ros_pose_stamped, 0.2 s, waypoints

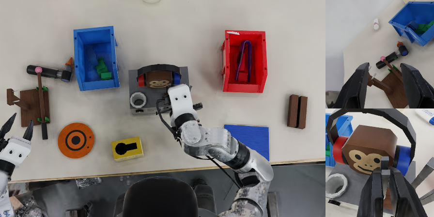R 345 -25 152, 87 27 -42, 29 -96 -1, 7. L 262 330 186, 95 -18 -26, -30 -73 -61, 37. Camera 89 -1 922, 26 0 -97, -2 -100 0
right_pose: {position: {x: 0.3449, y: -0.0246, z: 0.1516}, orientation: {x: -0.835, y: -0.121, z: -0.531, w: 0.083}}
right_gripper: {position: 0.0068}
left_pose: {position: {x: 0.2623, y: 0.3303, z: 0.1864}, orientation: {x: -0.720, y: 0.334, z: -0.590, w: 0.151}}
left_gripper: {position: 0.0369}

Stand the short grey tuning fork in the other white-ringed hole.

right_pose: {position: {x: 0.3429, y: -0.0236, z: 0.1455}, orientation: {x: -0.836, y: -0.127, z: -0.527, w: 0.079}}
right_gripper: {position: 0.0000}
left_pose: {position: {x: 0.2622, y: 0.3300, z: 0.1870}, orientation: {x: -0.722, y: 0.330, z: -0.589, w: 0.152}}
left_gripper: {position: 0.0379}
